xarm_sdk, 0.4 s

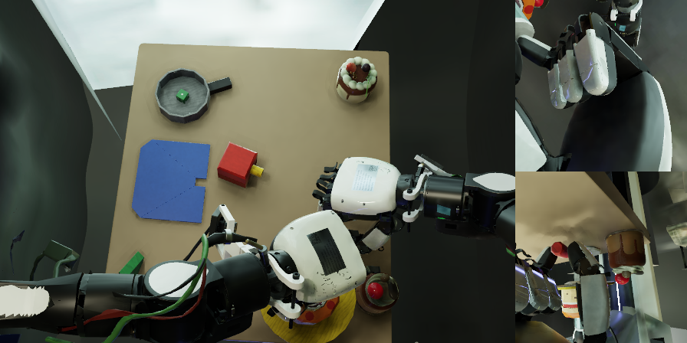R 349 -131 19, -75 43 -50, -50 -87 0, 14, tips 44 93 64, 45 53 70, 22 75 5, 35 74 -9, 46 75 -28. L 253 -74 153, -54 -34 -77, 52 -85 1, 0, tips 40 -86 67, 38 -59 69, 22 -73 14, 36 -74 -2, 50 -73 -16. Camera 174 10 870, 31 -1 -95, 5 -100 3
right.set_servo_cartesian([348.6, -130.6, 19.1, 179.8, 59.9, -29.9])
right.set_gripper_position(128)
right.move_thumb(43.8, 92.9, 63.9)
right.move_index(45.2, 52.6, 69.7)
right.move_middle(21.8, 74.6, 5.1)
right.move_ring(35.0, 74.5, -8.8)
right.move_little(46.2, 74.6, -28.1)
left.set_servo_cartesian([252.9, -73.9, 153.2, 179.2, 39.7, 31.0])
left.set_gripper_position(0)
left.move_thumb(39.9, -86.3, 67.2)
left.move_index(37.7, -59.4, 68.7)
left.move_middle(21.9, -73.2, 13.8)
left.move_ring(35.5, -74.0, -1.8)
left.move_little(50.4, -73.1, -16.1)

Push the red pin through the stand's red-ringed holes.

right.set_servo_cartesian([350.1, -130.5, 21.2, 180.7, 59.9, -28.7])
right.set_gripper_position(0)
left.set_servo_cartesian([252.9, -73.6, 149.6, 179.7, 39.7, 31.6])
left.move_thumb(39.9, -86.4, 67.2)
left.move_index(37.7, -59.5, 68.6)
